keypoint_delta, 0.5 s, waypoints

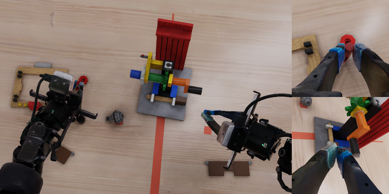R 127 779 235, -76 38 52, 31 -49 81, 0. L -165 881 342, 29 51 81, 94 1 -34, 10. Camera 909, 0 94 33, 100 0 0

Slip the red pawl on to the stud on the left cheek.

R500500500 L506483499486500507504500499
